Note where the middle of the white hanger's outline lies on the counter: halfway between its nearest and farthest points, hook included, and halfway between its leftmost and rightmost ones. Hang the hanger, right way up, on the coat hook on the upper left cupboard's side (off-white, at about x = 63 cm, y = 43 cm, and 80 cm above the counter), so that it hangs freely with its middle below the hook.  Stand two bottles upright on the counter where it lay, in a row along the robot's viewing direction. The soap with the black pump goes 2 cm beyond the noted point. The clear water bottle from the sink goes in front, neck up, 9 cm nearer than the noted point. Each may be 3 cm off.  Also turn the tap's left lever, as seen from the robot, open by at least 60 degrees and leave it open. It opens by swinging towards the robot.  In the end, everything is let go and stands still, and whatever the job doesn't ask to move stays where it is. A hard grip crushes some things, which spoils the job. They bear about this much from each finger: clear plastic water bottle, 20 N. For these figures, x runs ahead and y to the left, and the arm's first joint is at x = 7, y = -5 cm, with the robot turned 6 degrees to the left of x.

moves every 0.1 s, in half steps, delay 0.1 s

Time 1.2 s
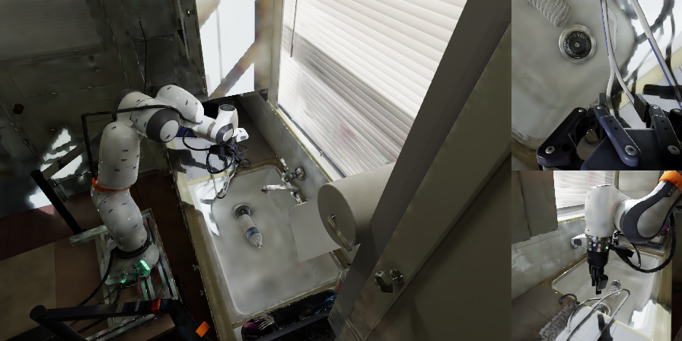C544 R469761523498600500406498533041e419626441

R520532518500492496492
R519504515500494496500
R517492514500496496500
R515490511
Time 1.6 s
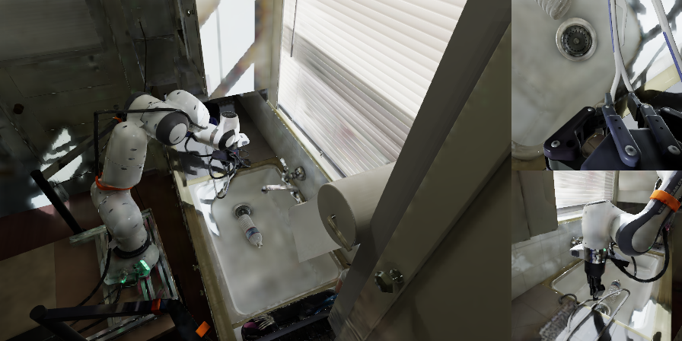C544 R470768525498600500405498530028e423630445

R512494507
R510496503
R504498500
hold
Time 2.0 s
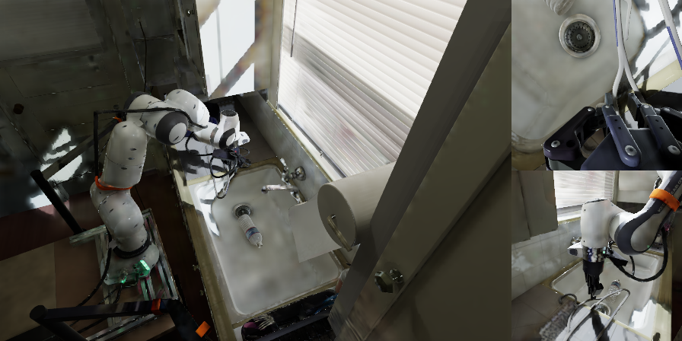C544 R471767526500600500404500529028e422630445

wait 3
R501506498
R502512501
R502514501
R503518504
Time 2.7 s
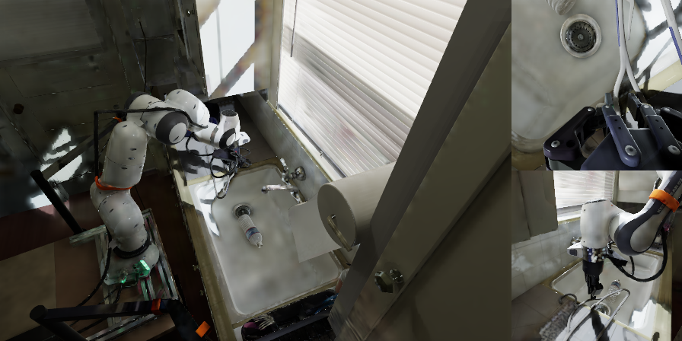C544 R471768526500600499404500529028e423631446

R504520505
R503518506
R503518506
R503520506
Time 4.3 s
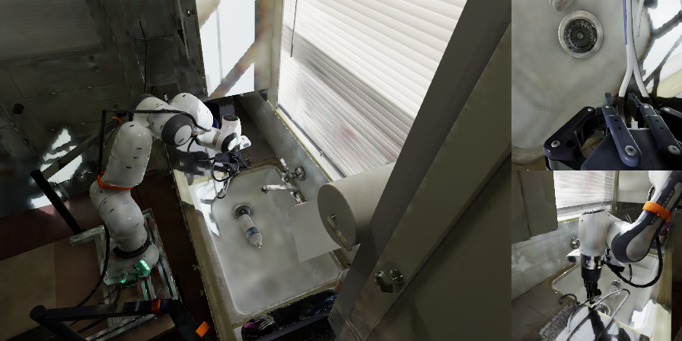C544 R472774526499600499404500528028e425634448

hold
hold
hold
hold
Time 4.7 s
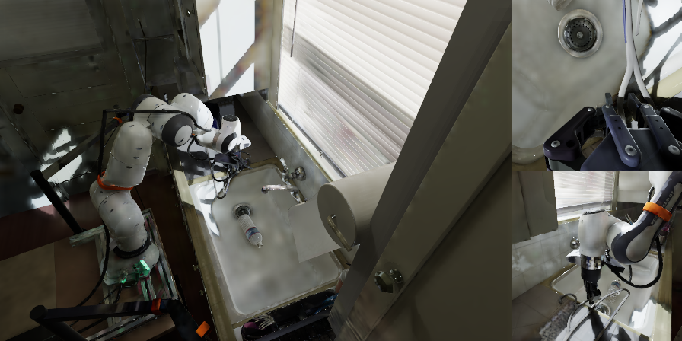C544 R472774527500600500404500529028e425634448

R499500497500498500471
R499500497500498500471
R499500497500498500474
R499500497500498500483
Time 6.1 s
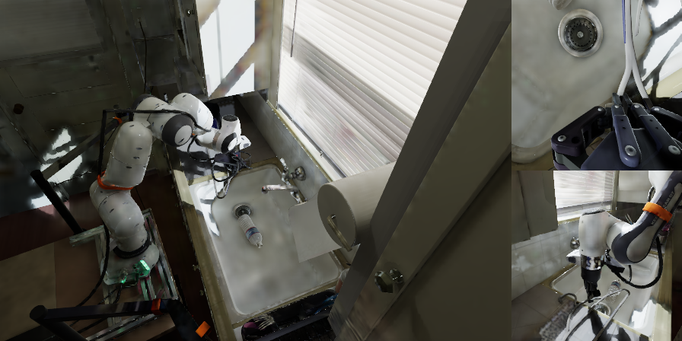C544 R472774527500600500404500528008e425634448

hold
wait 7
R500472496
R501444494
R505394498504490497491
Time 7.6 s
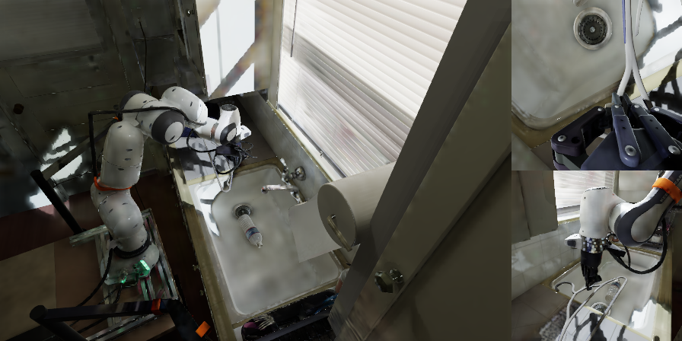C544 R476753528506600504401506512008e418625440

R497308517515444485491
R497312517519444486491
R499316518522444485491
R499316518526446487491
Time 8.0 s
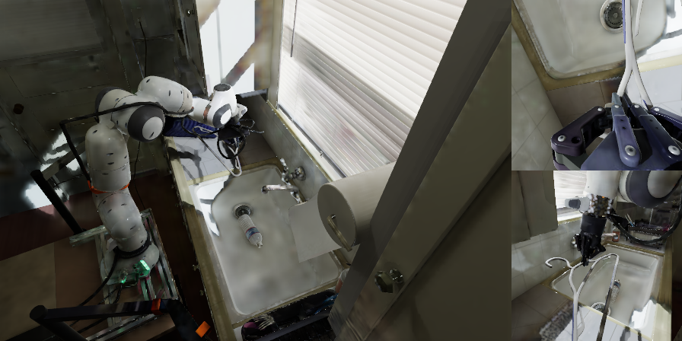C544 R478728531513598514402514487008e408618432

R499316518528446486491
R498316520533448486491
R497316521536448488491
R495314525541450488491
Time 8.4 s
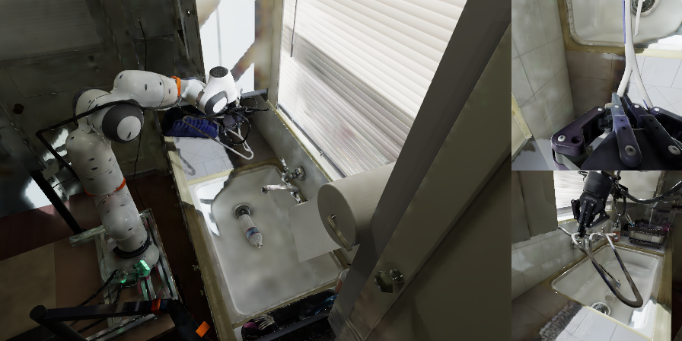C544 R480702534514593533410526464008e397613423

R497312526543450489491
R498308529548452492491
R498306533551452494491
R496304537557452497491
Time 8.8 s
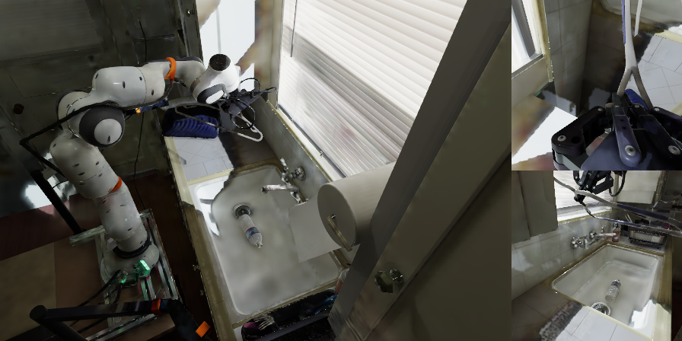C544 R481673536509581558424543451008e389611416

R493304542559452496491
R491302545564454499491
R491300545568454501491
R491298545571454505491
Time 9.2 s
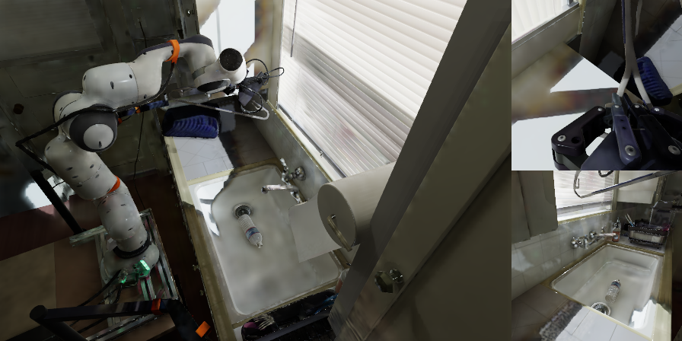C544 R481647538495560580435559452008e389610413

R493296544574456507491
R497300546577456509491
R500306548579458510491
R502334545569464509491
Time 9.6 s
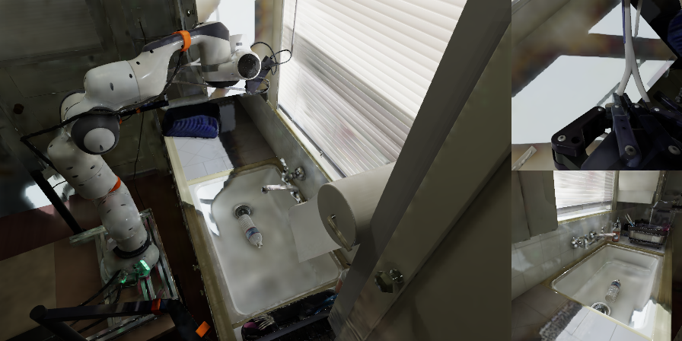C544 R479619540477526594440572466008e393611414

R505358540560468508491
R502404533538476505491
R501436526524484502491
R500458521513488501491
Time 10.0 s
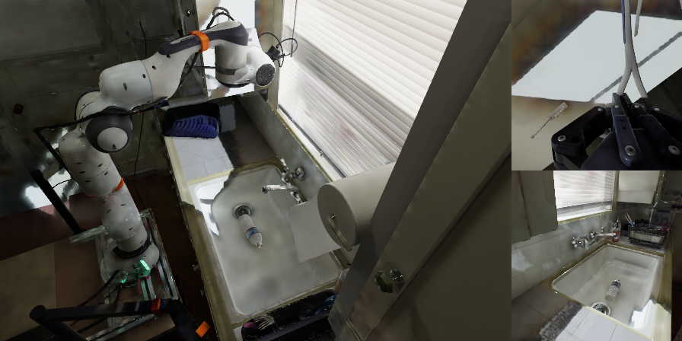C544 R479606543468505594440576476008e399612417

R497464517510490499491
R497466514508492498491
R497470514507492499491
R499476513507494499491
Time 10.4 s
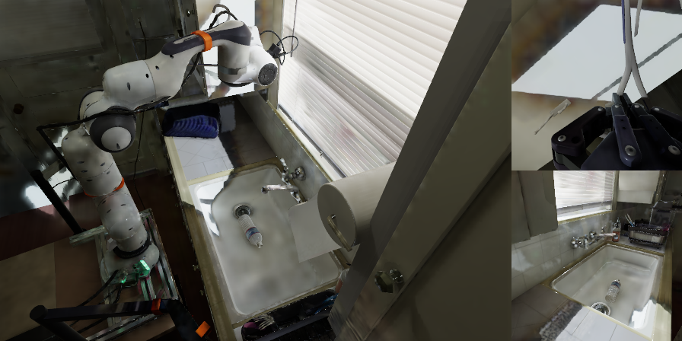C544 R479603544465502594441577476008e401612418

R500484512504496500491
R501492507
R501496503
hold
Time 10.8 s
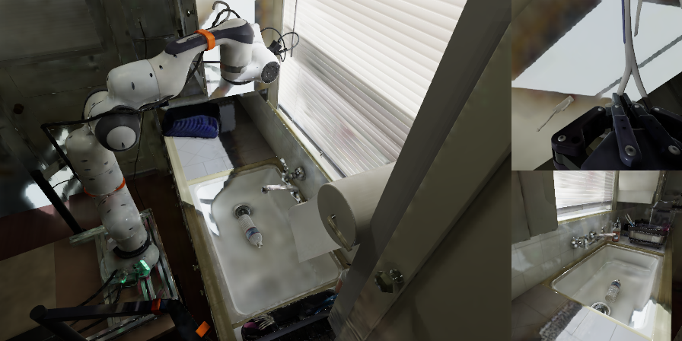C544 R479601546463500593441577477008e403613419

R499498497
R497500496
R497500496
R497500498
R497500498
R497500498
R497500498
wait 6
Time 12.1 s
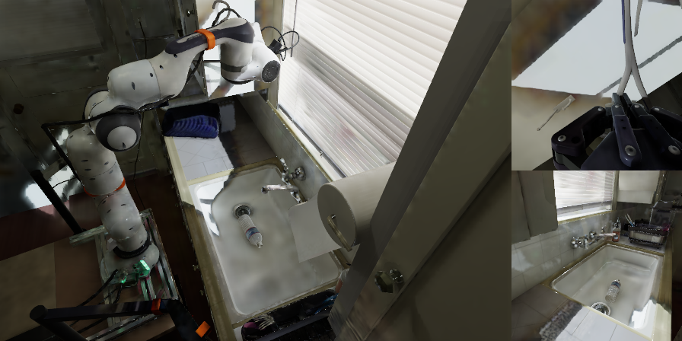C544 R479601546463500593442578477008e403613419

R499504497
R499504497
hold
hold
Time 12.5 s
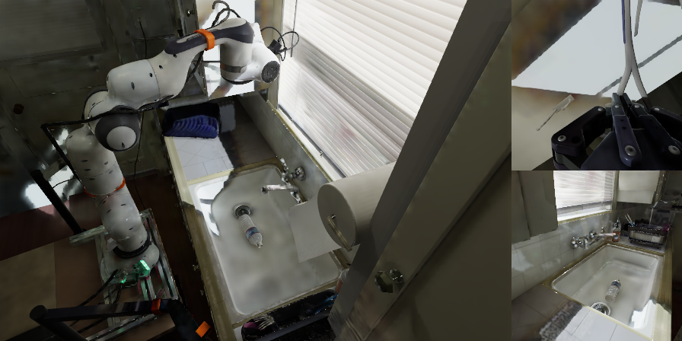C544 R479601545463500593441578477008e403613419

hold
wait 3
R510488524
R519478545
R528462573
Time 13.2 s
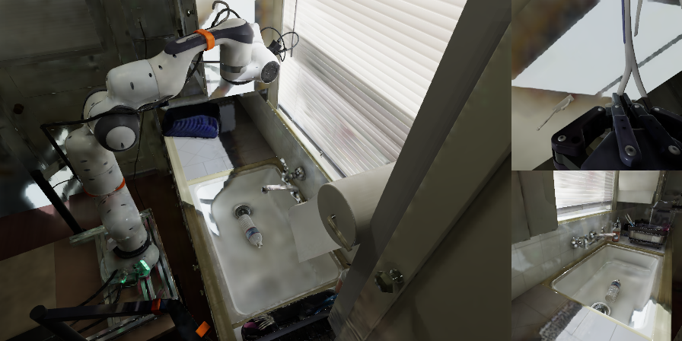C544 R479601545463500593441577477008e403613420

R538452597
R542454610501498498491
R545458617
R539470611
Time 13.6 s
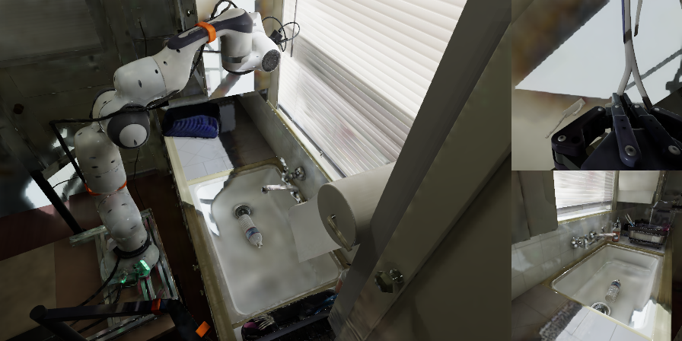C544 R481594555464499593440577478008e408616425

R532476607
R520484596
R511486586
R507496573
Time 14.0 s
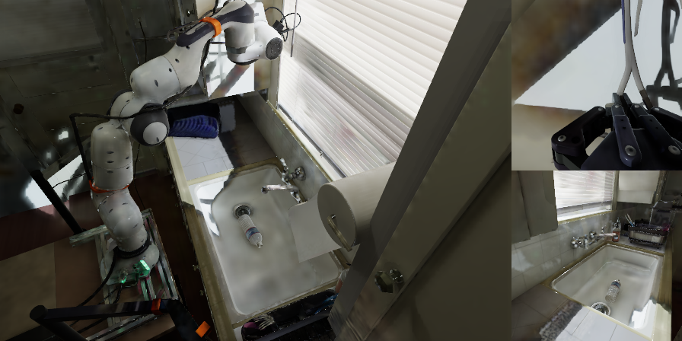C544 R482591568463499593440577477008e416621433

R506502563
R512516544
R517528528
R522536517
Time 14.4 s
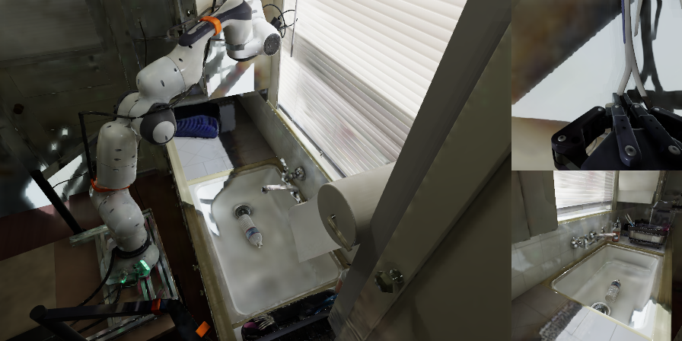C544 R480592575462499593440577476008e418624438

R524538511501502494491
R528538511501502494491
R531534510501502494491
R535530511501502494491
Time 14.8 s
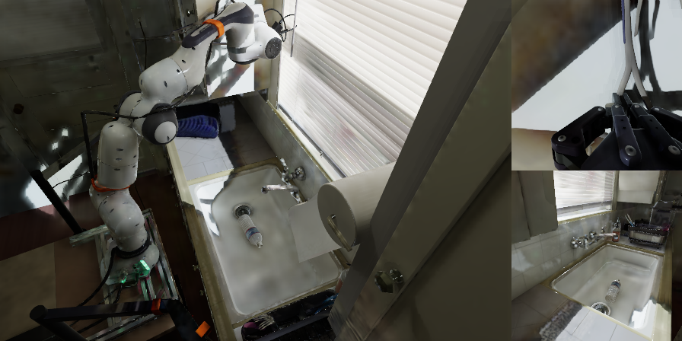C544 R482597577462500593440576476008e420625439

R538528510503502495491
R532520509504502493491
R526512507504500493491
R522508505504500493491
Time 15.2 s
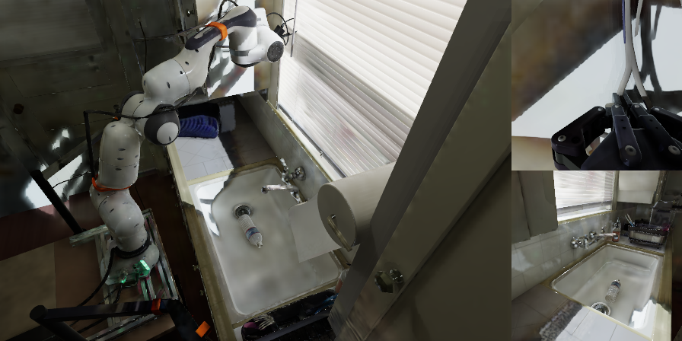C544 R484599577463500593440576476008e421626440

R522508505504500493491
R522508505504500493491
R522508505504500493491
R519510506
R516510504
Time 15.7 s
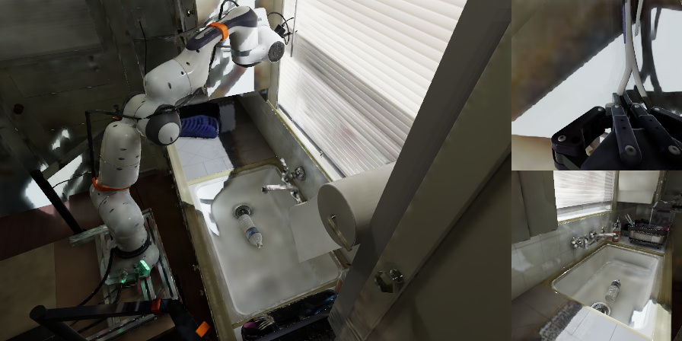C544 R485599578463500593441577477008e421627440

R511512504
R509512500
R507514499
R507514499
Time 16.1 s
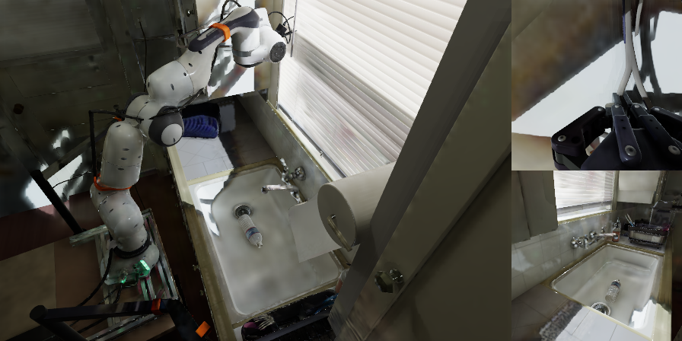C544 R486598578463499593443579478008e423628441

R507514499
R505512498
R504508497
R504508497496502503522
R504508497496502503522
R504508497496502503521
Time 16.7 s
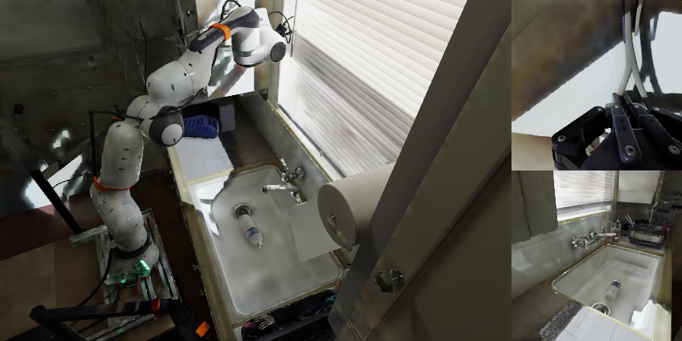C544 R487599578463499593443579478017e423628441

R498504499496500503512
R490498501
R487494502
R488494500
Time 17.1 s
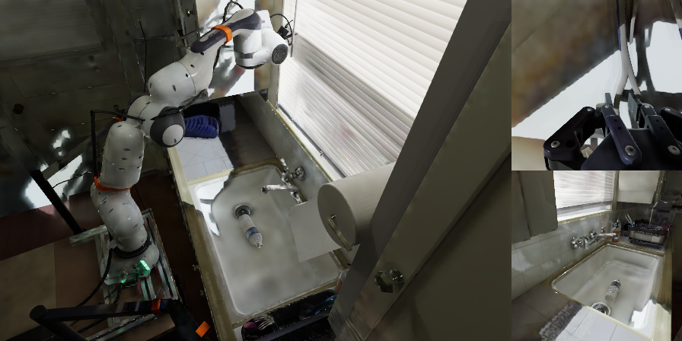C544 R488600578463499593442579478030e424629441

R489494499
R491496500
R494498499
R496498500
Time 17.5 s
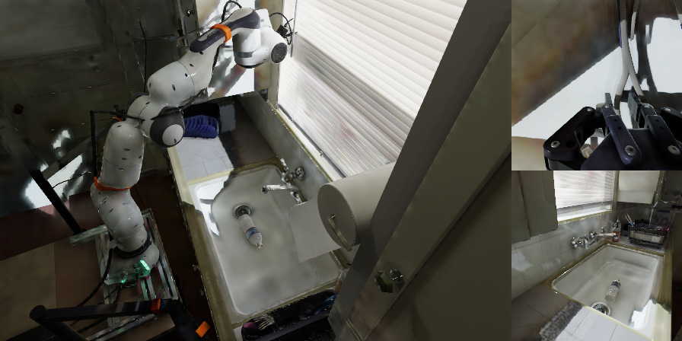C544 R487599578463499593442578477030e423628441

hold
hold
hold
hold
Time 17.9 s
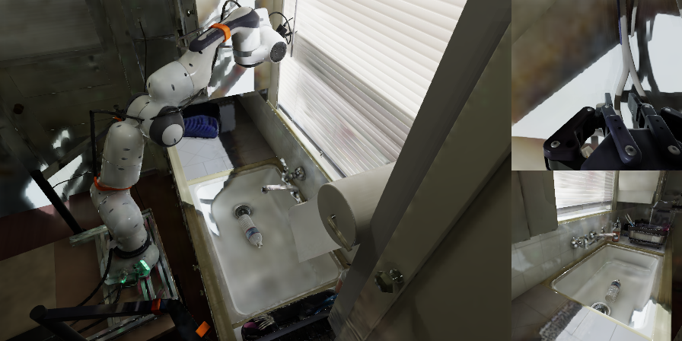C544 R486599578463500593442578477030e423628441

hold
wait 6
R491492472
R483484445
R471476397497504501500
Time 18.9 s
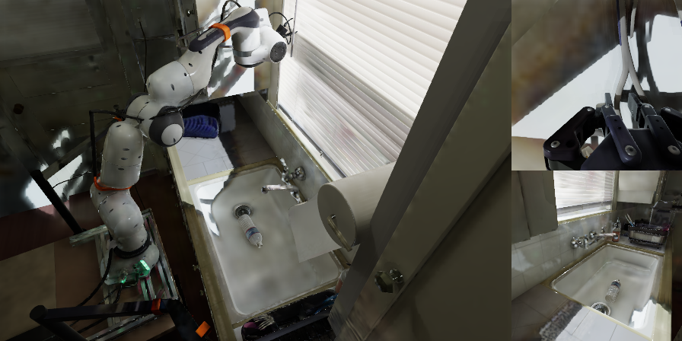C544 R487599578463500593442578477030e422627440

R460470354495504502500
R464508331476518505500
R469552322460532510500
R475604332444544514500
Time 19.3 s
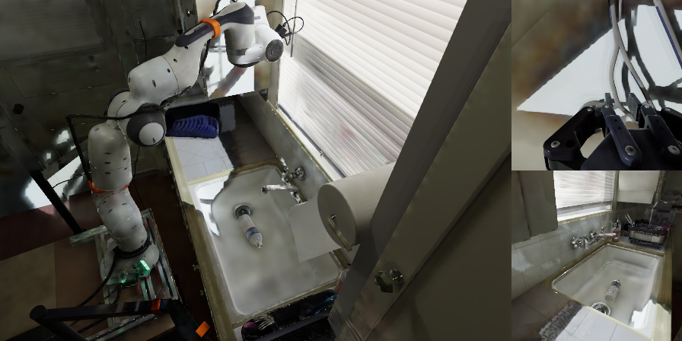C544 R486597557471509595439575474030e410617427

R480634347438554516500
R488648358435554514500
R495652362436552512500
R506650366435550510540
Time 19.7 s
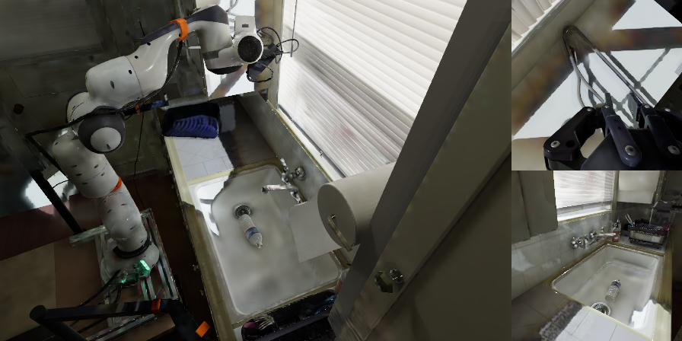C544 R487615535494540591426560469030e391611413

R516644369437548506540
R523638373439542503540
R531632375441540499540
R537626376444536498534
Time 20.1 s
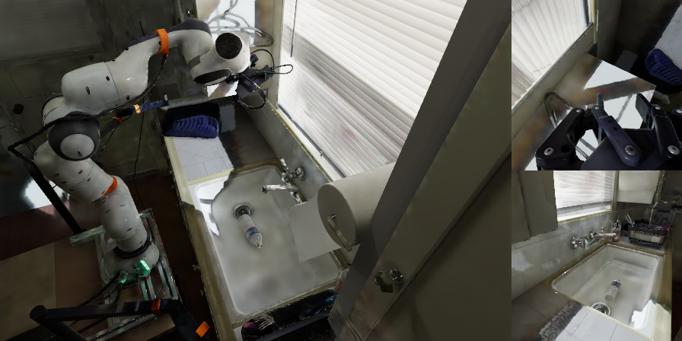C544 R490634516510565575418548469055e382610407

R541622377445532497526
R546618377446528495517
R550616377447524493507
R553612376447520493500
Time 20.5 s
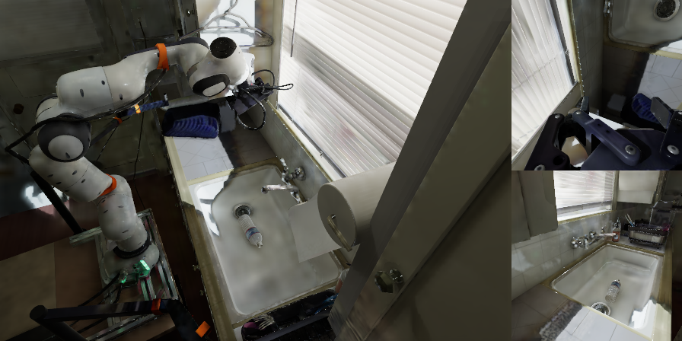C544 R497653496521584550414540470086e377610407

R557610378448516491500
R563606379449512490500
R568606382451510489500
R575606386453506490500
